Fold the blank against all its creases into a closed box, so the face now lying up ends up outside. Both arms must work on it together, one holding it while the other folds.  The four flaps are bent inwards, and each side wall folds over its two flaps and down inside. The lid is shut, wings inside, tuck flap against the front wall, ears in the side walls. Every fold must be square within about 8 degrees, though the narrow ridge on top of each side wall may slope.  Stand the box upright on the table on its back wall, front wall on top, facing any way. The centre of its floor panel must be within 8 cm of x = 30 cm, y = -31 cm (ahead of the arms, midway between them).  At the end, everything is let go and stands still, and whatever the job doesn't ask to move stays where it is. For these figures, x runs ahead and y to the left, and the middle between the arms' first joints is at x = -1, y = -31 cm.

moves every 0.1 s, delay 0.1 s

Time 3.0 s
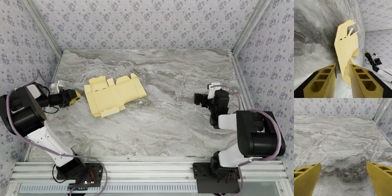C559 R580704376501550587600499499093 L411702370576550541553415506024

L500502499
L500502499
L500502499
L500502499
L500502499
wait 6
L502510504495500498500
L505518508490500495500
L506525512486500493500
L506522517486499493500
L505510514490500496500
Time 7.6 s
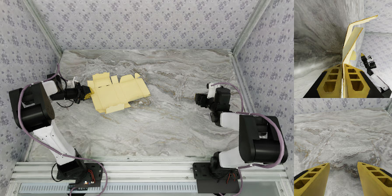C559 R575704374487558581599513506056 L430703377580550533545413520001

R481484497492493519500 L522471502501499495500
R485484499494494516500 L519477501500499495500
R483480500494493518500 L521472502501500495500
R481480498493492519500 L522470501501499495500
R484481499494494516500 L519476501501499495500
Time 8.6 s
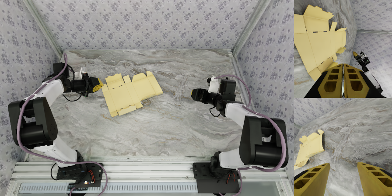C559 R564697372455560566586548515056 L446682376582545534541411519000

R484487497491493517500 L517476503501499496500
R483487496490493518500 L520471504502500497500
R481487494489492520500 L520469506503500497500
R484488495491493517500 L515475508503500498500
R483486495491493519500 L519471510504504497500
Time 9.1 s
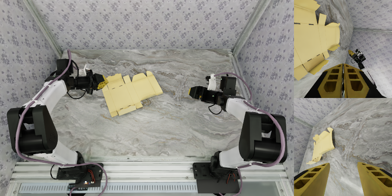C559 R558694372439557555575564516056 L455674374585542532537409520000

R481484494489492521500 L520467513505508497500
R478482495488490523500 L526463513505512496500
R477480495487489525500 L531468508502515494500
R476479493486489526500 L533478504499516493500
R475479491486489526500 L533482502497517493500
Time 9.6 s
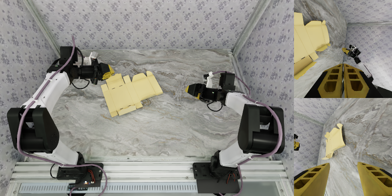C559 R552691371423547543558580514056 L464659378589537526536407509000

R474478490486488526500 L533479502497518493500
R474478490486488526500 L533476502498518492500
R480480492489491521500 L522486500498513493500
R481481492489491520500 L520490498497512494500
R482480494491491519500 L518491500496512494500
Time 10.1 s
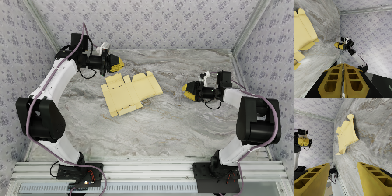C559 R546688369411533530537593507056 L476650379594532511532405502000

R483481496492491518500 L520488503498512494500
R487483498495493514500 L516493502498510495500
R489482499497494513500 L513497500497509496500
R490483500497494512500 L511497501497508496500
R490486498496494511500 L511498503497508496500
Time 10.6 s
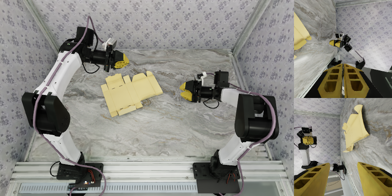C559 R542684368405521523521598500056 L482644378596529501529404499000

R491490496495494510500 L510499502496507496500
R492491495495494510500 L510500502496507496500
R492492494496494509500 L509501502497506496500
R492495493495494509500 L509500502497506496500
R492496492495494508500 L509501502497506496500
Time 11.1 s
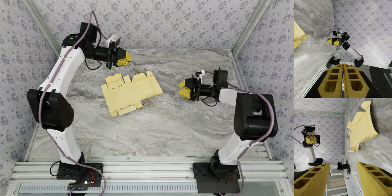C559 R540681369403513519513599499056 L485641378596528496528404497000

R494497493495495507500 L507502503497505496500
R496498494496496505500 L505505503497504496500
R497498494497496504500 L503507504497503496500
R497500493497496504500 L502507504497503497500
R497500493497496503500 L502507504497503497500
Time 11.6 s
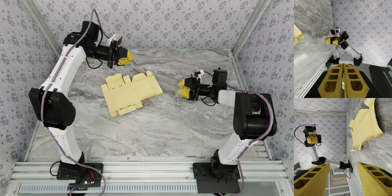C559 R539681369402510518510599497056 L486640378596527493527404497000

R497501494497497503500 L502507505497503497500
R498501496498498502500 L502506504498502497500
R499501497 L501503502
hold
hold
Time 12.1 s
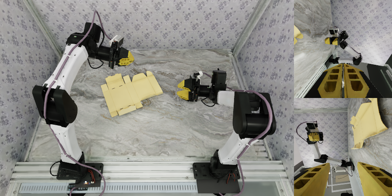C559 R538681368401507514507600495056 L487642379596525491525403499000

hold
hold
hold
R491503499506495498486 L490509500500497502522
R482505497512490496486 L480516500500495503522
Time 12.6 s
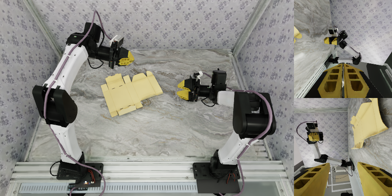C559 R538681367401507514507600495053 L487642379597524490524403499003

R475506496517485495492 L472522498501493504516
R473505495520484495500 L466517499505492504500
R475507491521483495500 L465511497509491505500
R475510487519483495500 L467509497510492506500
R476510487519483494500 L467512497510492507500
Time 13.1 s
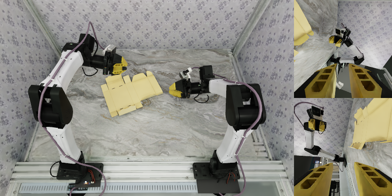C559 R527683368401511496510597520042 L477653378597525495525404508021

R476510485519484493500 L466515499509492508500
R477509485520483493500 L466519499508491508500
R477509488520483493500 L466520499508491509500
R477509490520483492500 L466519498508492509500
R478510489520483492500 L466518499508492509500
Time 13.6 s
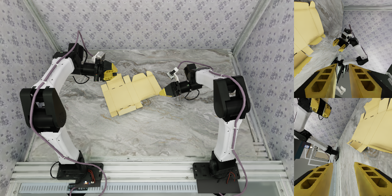C559 R515686365404519479507588547042 L465662377596529505528405509021

R478509489519483492500 L466519499508492509500
R478510491519483492500 L466520498507492510500
R478511492519483491500 L469522498507492510500
R479511492519482491500 L473525498507493511500
R479511492519482491500 L476529498506493511500
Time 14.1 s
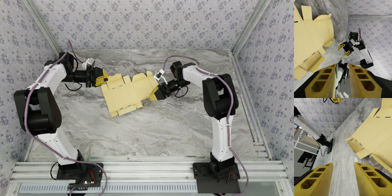C559 R504690362412532465498572570042 L454672377593533515532406510021

R480511492519482491500 L477530500506493511500
R481512491519483490500 L476530501506493511500
R481512492519483490500 L475530502507493511500
R481512492519483490500 L475530502506493512500
R482512494519483490500 L475532502506493512500
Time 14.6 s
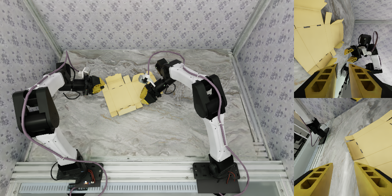C559 R492693359423548458485551585042 L447685375590539522537408513021

R492510495512488491500 L481522503505494510500
R494510496511489491500 L482522503504494510500
R496509496510489491500 L482521504504495509500
R494509497511489492500 L481523503502494509500
R498507496507492493500 L484518503502495507500
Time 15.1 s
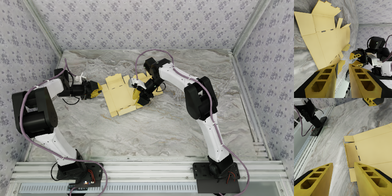C559 R484696358432560457473534590042 L442693375586543528542410511021

R499506493506493493500 L486519502501496507500
R500506495505494493500 L487519501500496507500
R500505498505494493500 L487520501499496506500
R500504498505494494500 L487521500498496506500
R501505497504494494500 L488521500498496506500
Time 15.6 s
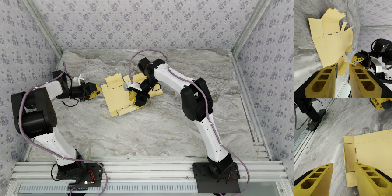C559 R481697357437566458467526591042 L439696375584545531544411511021

R502505496504495493500 L488521500499496506500
R501504496504495493500 L488520500499496506500
R502504496503496494500 L489518501499496506500
R505503497501497494500 L490515501498497505500
R507503498500498495500 L492513500498497505500
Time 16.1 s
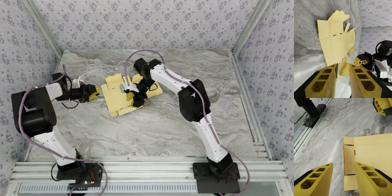C559 R478698357441569459463521590042 L437700375582546533545411511021

R508502499500499495500 L492512500498497504500
R508502499499499495500 L492511500498497505500
R507502499499499495500 L492511500498497504500
R506501499499499496500 L494509500498498504500
R506502498499499497500 L496507500498498502500
